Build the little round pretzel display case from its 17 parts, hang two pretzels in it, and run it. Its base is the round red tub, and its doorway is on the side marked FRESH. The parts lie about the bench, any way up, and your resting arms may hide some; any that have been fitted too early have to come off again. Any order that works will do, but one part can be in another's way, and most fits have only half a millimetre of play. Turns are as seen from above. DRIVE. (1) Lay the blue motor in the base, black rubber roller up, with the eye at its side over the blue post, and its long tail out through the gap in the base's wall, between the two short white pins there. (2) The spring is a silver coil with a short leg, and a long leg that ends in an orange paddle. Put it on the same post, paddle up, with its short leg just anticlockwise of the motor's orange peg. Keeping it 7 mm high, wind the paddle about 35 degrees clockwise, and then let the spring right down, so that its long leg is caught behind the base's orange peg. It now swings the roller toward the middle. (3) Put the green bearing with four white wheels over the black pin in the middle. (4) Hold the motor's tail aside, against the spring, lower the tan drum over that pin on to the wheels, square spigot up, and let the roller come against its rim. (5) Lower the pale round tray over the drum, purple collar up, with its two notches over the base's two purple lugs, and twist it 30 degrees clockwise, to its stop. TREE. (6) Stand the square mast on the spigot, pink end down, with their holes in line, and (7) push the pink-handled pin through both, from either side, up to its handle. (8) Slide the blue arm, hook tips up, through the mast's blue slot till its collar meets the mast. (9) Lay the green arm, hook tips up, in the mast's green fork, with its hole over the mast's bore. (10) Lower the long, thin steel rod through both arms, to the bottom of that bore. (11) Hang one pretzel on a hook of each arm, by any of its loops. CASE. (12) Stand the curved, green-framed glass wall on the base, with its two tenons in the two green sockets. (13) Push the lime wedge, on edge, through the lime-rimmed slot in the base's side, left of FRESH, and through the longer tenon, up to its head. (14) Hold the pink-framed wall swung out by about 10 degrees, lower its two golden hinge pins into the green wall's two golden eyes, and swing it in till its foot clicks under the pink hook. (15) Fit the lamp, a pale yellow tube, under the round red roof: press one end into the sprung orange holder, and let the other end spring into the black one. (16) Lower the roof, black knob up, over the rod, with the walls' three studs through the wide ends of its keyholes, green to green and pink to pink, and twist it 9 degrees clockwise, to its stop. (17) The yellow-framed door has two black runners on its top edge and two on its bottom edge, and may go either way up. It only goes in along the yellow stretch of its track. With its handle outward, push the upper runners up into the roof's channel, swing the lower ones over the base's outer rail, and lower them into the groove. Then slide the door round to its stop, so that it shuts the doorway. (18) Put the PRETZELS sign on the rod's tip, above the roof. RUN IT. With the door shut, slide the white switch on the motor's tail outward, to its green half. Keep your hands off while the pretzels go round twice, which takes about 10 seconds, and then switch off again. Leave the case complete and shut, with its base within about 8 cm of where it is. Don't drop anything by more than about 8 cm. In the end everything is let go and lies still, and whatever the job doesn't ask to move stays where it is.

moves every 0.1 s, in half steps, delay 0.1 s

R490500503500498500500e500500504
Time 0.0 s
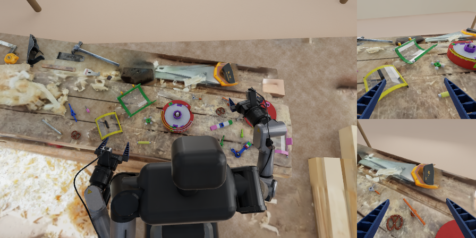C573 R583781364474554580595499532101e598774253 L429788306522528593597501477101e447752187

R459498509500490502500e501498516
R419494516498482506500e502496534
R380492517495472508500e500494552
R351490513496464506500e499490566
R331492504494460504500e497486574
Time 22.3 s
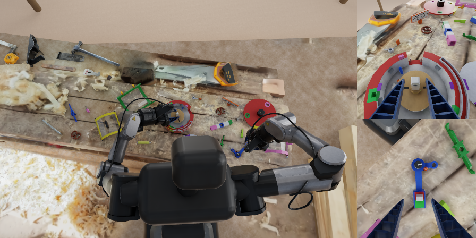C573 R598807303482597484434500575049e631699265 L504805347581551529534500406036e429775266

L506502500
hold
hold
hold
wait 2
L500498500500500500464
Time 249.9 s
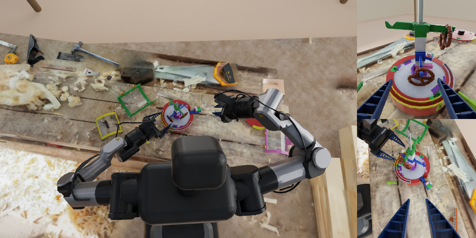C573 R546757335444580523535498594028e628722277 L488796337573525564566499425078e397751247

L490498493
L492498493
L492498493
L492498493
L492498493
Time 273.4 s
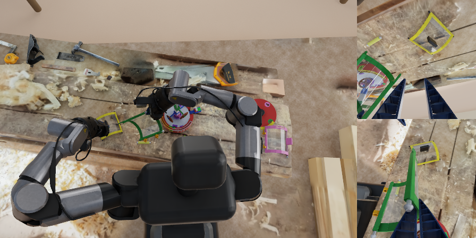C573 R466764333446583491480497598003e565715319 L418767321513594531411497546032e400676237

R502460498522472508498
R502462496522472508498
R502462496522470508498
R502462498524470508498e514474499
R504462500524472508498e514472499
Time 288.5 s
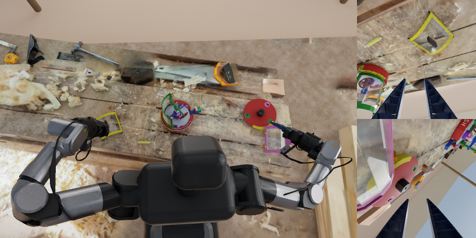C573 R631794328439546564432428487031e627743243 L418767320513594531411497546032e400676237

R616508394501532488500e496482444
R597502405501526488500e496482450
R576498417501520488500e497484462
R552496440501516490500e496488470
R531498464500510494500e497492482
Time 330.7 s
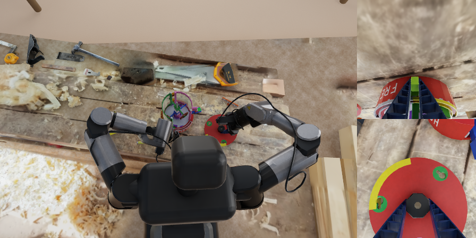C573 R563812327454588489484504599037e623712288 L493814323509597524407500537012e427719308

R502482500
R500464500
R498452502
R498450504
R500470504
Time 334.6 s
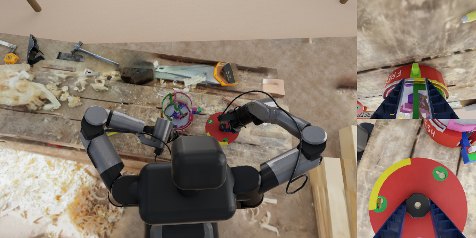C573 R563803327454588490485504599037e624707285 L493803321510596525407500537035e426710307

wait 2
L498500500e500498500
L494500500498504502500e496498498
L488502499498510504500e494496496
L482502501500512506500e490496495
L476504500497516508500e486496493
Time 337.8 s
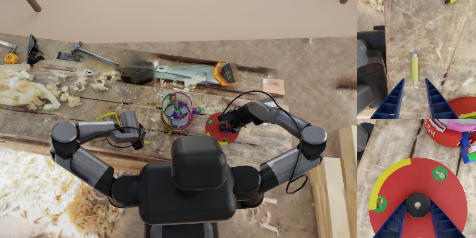C573 R563803327454588490485504599037e624707285 L456807309500600500501500600035e404703288

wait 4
L504526502e509510515
L506572500e525528536
L503586492e529534540
L497550490e517520521
L496514496
hold
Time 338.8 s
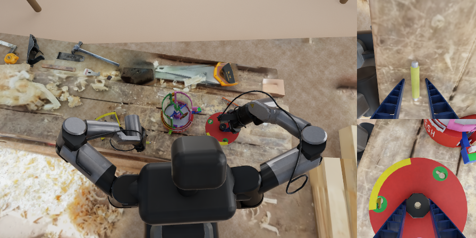C573 R563803327454588490485504599037e624707285 L457819309500600500501500600035e407707293

hold
hold
L500502500500500502465
L500500500500500500465
L500500502500502500479
L498500502500500500489
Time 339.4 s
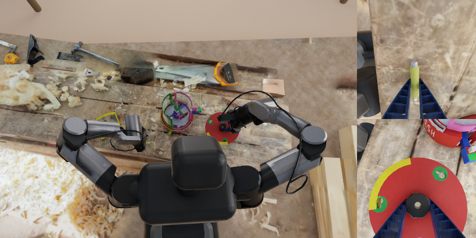C573 R563803327454588490485504599037e624707285 L458820309500600500501500600012e407707293

L498500500500500500489
L500500500500500500489
L500490500
L500480500
L500474500
L502472502e481508481
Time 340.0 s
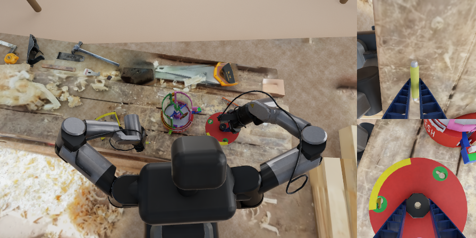C573 R563803327454588490485504599037e624707285 L457817309500600500501500600012e407706292

L502472502e479512480
L504476500
L504484500
L502492502
L502496502
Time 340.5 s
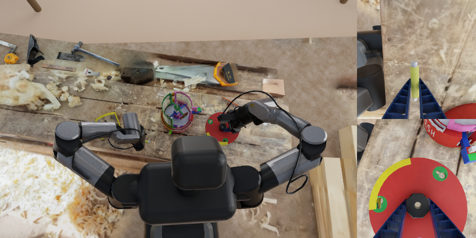C573 R563803327454588490485504599037e624707285 L457813309500600500501500600012e404706289

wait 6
R489482511498504504490e500498500
R465428538495518516490e498494500
R437358568492530531490e498486500
R424298579489532543490e498482498
R425270567490526549490e498480498
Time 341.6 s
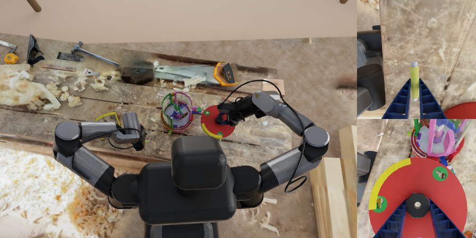C573 R554783334440579491498510599037e624706285 L457812309500600500501500600012e404706289

R439282542493516548490e500482496
R467352520496506532490e500488498
R489438509501502512490e500496498
R500490504
hold
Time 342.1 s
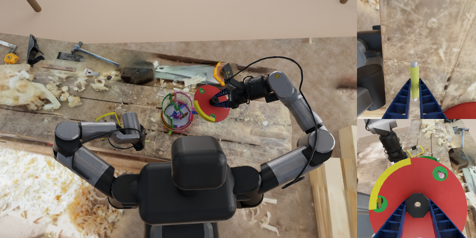C573 R543746341420559494504515599037e624703285 L457812309500600500501500600012e404706289

hold
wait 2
R484498501494502506490e498508506
R437490506480508523490e490530523
R385476510461516545490e479564543
R357462514439522562490e468598550
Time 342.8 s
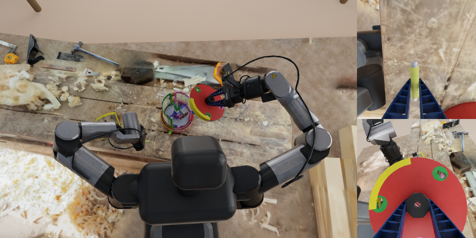C573 R535744342413549493507526596037e622708288 L457812309500600500501500600012e404706289

R358446526420526574490e459624543
R385436544408528582490e452640529
R427442565402528581490e449640506
R468458576406526573490e451628488
R499480570424520559490e460602477
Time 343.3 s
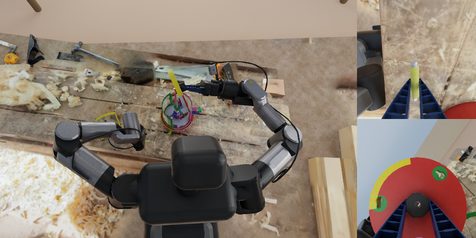C573 R507729354402481506487585551037e612736295 L457812309500600500501500600012e404706289

R509494547453512537490e473564482
R507500519481504515490e489526491
R502498504
hold
hold
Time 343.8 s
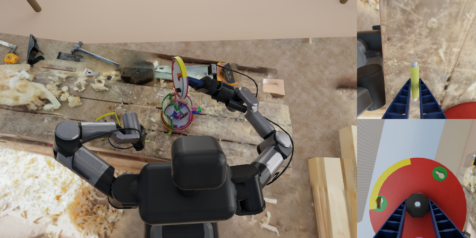C573 R508728362409465522470592526037e607749292 L457812309500600500501500600012e404706289

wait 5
L500498502500498500490e502500502
L501492508498492498490e500496498
L503482516496484496490e498492496
L506470527497478492490e495488492
L512460535497474488490e493484487
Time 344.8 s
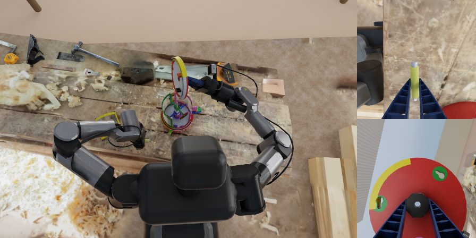C573 R508728362409464521470592526037e607749292 L458810311503600498493503600012e403704288

L519448543497468484490e493480485
L526434550495464480490e493478483
L534420557496464474490e491478481
L540406561498464470490e491478479
L545394565500462466490e492476477
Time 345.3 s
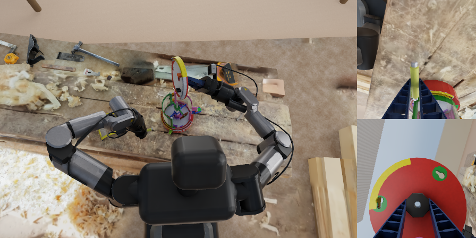C573 R508728362409464521470592526037e607749292 L464793321522597496466512593012e401699284

L547380568501464462490e492476477
L547370568501468460490e492478475
L543362565503472458490e492480475
L538360557505476458490e492482475
L530364550507478460490e492484475
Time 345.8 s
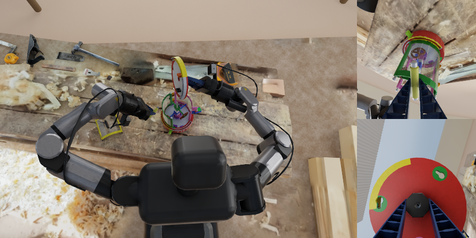C573 R508728362409464521470592526037e607749292 L477761336555584506448529580012e399694278

L525374542506482466490e493488479
L518394533506486472490e497490486
L510418523504492478490e497492488
L503452514503494486490e499496492
L502480506502498494490e498498496
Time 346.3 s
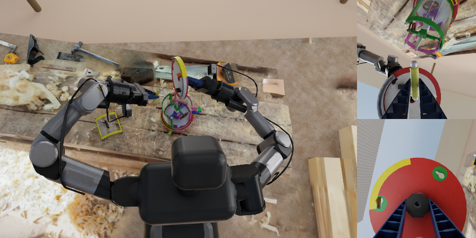C573 R508728362409464521470592526037e607749292 L482735344573567517447539575012e398691274

L502496502
hold
hold
hold
L526492508503504492490e505508514
L581470522512514475490e513528545
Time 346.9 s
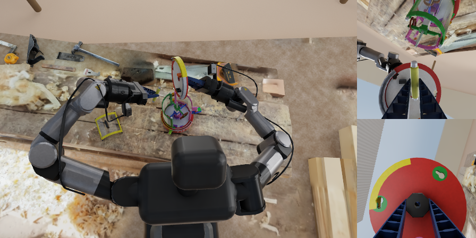C573 R508728362409464521470592526037e607749292 L483733345574565517448539576012e398692274

L616452532517518459490e519550564
L594458527513512463490e516548551
L541480513505504482490e508526523
L508496503
hold
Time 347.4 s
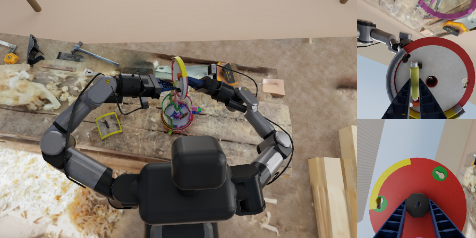C573 R508728362409464521470592526037e607749292 L501725350588544515465541584012e401699284

hold
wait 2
L506500504
L509500509
L513498511498498500490
L511496511
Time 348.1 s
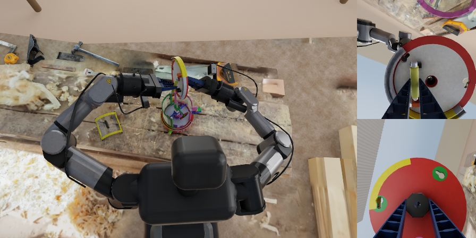C573 R508728362409464521470592526037e607749292 L502725351588544515465542584012e402699285

L508498507
L506494506500500498490
L505492508500498496490
L505488508502498494490
L503484508
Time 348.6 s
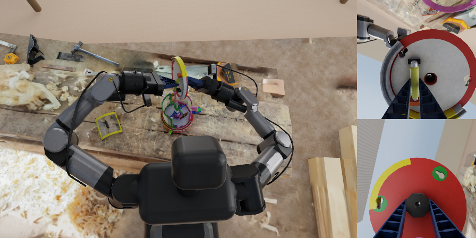C573 R507728362409464521470592526037e607749292 L504723353589543516464542583012e403700286

L503486508503496492490
L503486508505494490490
L504496504505494488490
L504496504507492484490
L504500502505492484490
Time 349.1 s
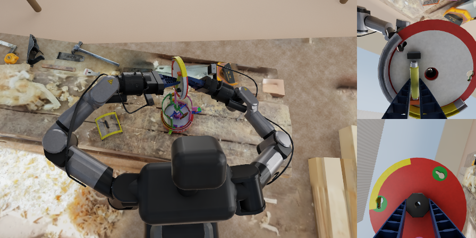C573 R508728362409464521470592526037e607749292 L505721355591535521465542584012e402702285

L504500502505492484490
L504498502507492484490
L504500502505492484490
L502498502503494490490
hold
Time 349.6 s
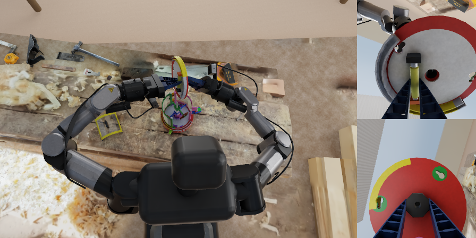C573 R508728362409464521470592526037e607749292 L506722355593522529464542584012e399707282

hold
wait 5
L498500498
L496500498
L496504498
L498506498
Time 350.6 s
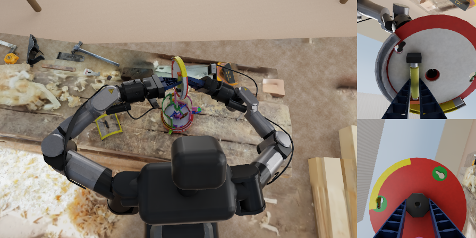C573 R507728362409464521470592526037e607749292 L506721355593520530464542583012e398708282

L498506498
L498506496
L498506496
L498506498
L498504498e498512500
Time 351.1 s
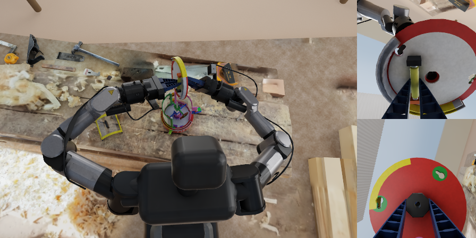C573 R507728362409464521470592526037e607749292 L506723354593520530464542584012e398709281

Le500512500
hold
hold
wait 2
L500502500500502500518
L500502500500500500518
